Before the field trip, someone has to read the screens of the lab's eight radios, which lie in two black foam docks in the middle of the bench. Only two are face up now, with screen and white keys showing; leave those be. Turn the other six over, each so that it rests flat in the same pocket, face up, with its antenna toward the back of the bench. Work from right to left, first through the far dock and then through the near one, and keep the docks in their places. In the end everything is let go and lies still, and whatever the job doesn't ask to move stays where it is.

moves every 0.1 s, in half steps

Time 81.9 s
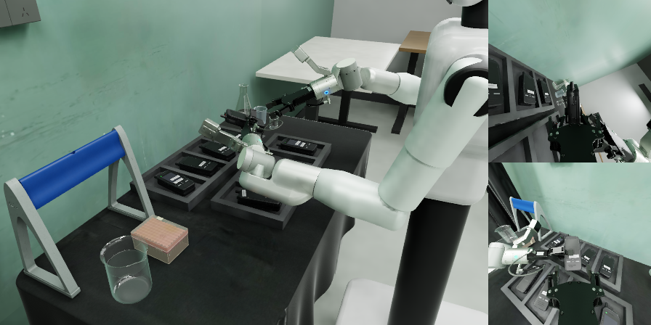C530 R519610522409540493492500600069e651605551 L502619522490501600536407504027e576619415

Le495500495
L500496500e493500493
hold
hold
hold
hold
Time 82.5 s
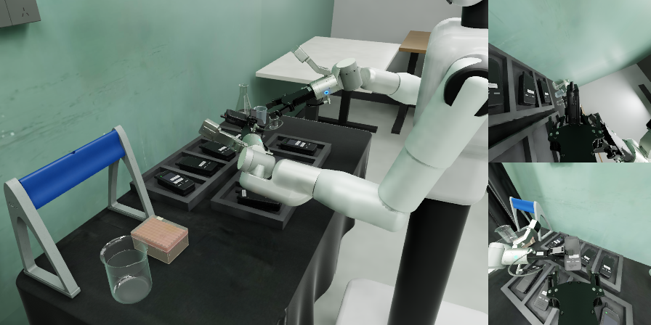C530 R519610522409540493492500600069e651605551 L502619522490500600536407504027e576619414

hold
hold
hold
hold
R486512502
R470522502
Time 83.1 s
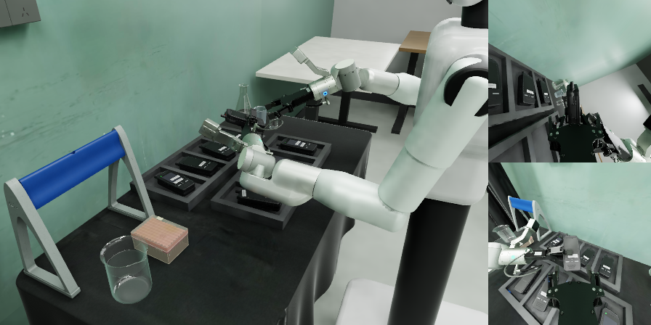C530 R517612523409541493493499600069e650606551 L502619522490500600536407503027e576619413

R461528497 Le483500478
R461526493 Le480498472
R463524493 L502506500
R464522490
R471518492
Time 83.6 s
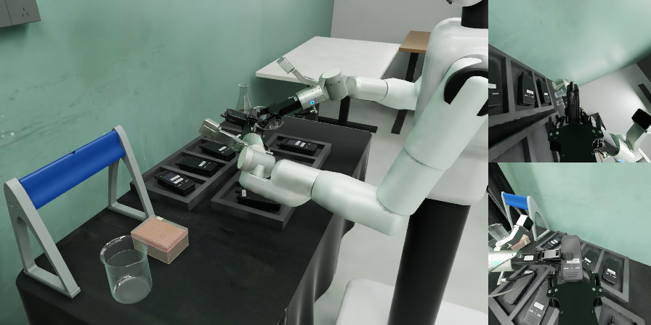C530 R508619523409541494493499600069e643608549 L502618522491500600536407503027e574619411

R479514491 Le480498472
R489504493500496500471 Le478496471
R495498495498496500471 L502508500
R498496498500498502481
R498498498500500502488
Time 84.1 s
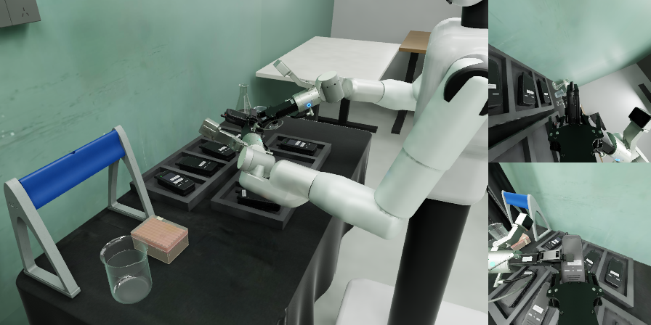C530 R507620522409541492491500600053e641608549 L502618522490500600536407504027e572619407

R498496498500500500488 L500500498500500500526
R498496498500500500488 L500500498500500500526
R498496498 L503500473500500500520
R498494498 L505500447e503504445
R518506498500502500490 L505506431e508504434
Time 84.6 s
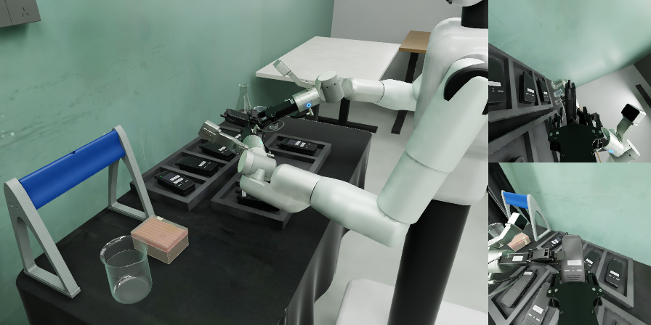C530 R506620522409541492491500600053e641608549 L502617517491498600535406502052e572619403

R536518497500506498490 L505510433
R554532497499510492490 L508506434499498496500
R560536498496514488490 L505504431499496494500
R564536496496518486490 L507508431499496494500
R564536496496520484490 L507506431501496494500
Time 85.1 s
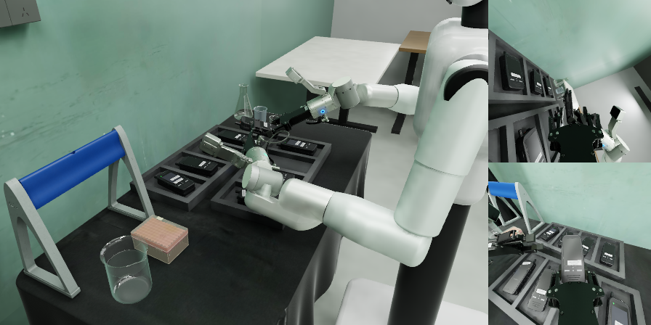C530 R518626523412547502503501600053e650610546 L504618501489499599533406503052e578620391

R563538492496520484490 L509506432501494490519
R561538492496520486490 L509506432500492488519
R559544490494520487490 L507506432500492488512
R558546493494520485490 L507508432500492488500e533490445
R550550494496520484490 L508506434500492488500e531486442
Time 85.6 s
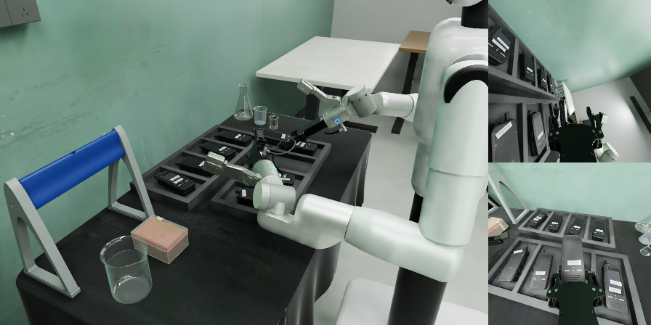C530 R534638523421559518524501597053e658616536 L506618483482498598522402502070e588620380

R543548492496520486490 L510510434501492490500
R533548492494518487490 L509508442501492490500
R525546493494518485490 L508508451500492488500
R515540494496518484490 L507504461500492488500
R507534493496516488490 L506504465502492488500e520486469
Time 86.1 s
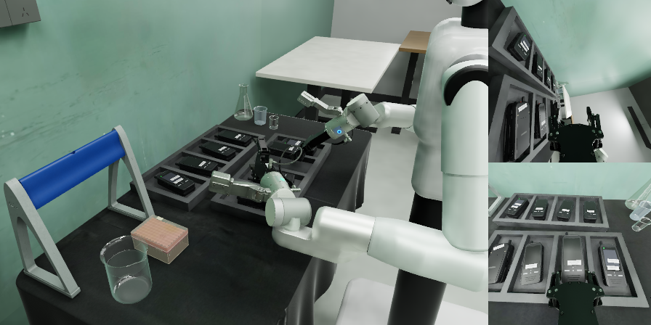C530 R540648523433568530540500591053e659621525 L507619471475498597512401501070e596617373

R503528494497512492490 L505502473502494488500e516486468
R501526496497506494490e497512462 L505508477498494488500
R501520496e502508471 L504504481501494490500
R504520498 L502502484501494492500
R502512500 L501502490499496494500
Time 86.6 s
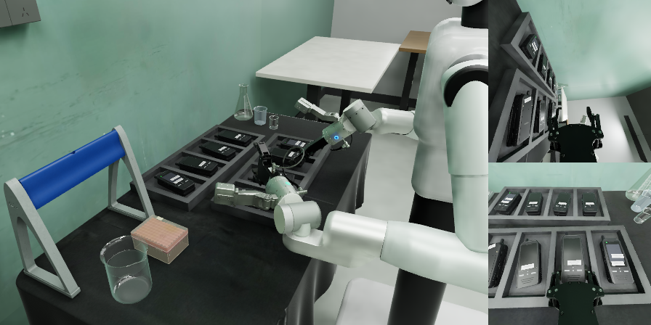C530 R541653522436570531544500590053e658624519 L508620466470500595503400501070e600615369

R502512500 L501502490
R502514500 L502502486501498496500e504490481
R504518498 L502502484e505488479
R504518498e507502491 L504504485
R502514498500500498514e505502489 L503500492
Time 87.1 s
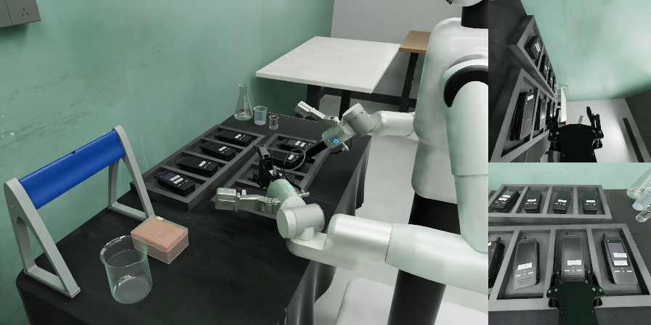C530 R540655522436570531544500590054e658623519 L508620463469500595501400500070e601614366

R502508500500500498512 L501500496
R502502500500500500509
hold
R502504500
R504504499
R502504500
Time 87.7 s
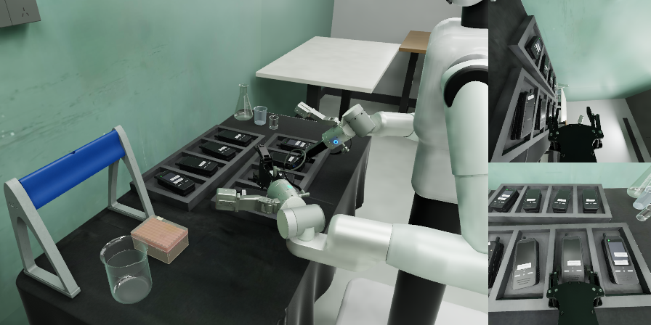C530 R541656522436570532545500590064e658624519 L509620463469500595501400500070e601614366

hold
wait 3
R500478500 L504512503488498504494
R500454500 L507524507479496507494
R494438499508486501500 L509528511471496512500
R490436499514474502500 L510528513468498514500
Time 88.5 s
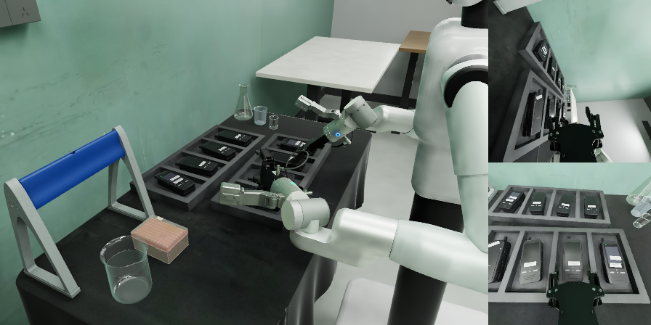C530 R541648522435570530538496592064e657623520 L509625464466513593507402517065e602613365

R486438502518468502500 L510526513466498515500
R482440502518468500500 L509526511466498515500
R476442501520466499488 L511526511466498515500
R472440502520466501488e466454595 L511526511466498515500
R470442502520466501492e461442606 L512526513466498515500
